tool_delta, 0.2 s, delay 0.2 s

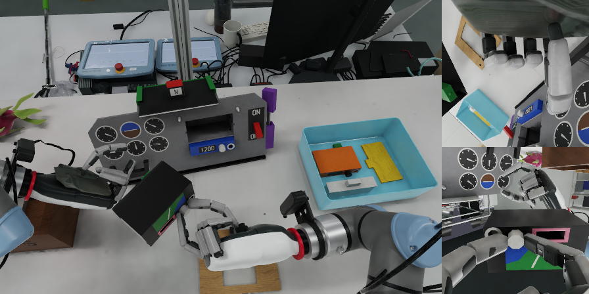R -66 552 196, -79 4 61, -61 -1 -79, 17, tips -8 90 233, -5 129 225, -24 81 150, -42 83 144, -64 89 139. L -229 616 359, 61 14 78, 29 88 -37, 31, tips 5 88 231, 2 141 223, 19 91 151, 38 92 152, 53 88 141. Camera 794, 0 85 53, 100 -1 0

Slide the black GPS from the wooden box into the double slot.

R549385500538521504483t500500500i500500500 L500500500500500500509t500501500i500499500m500500500
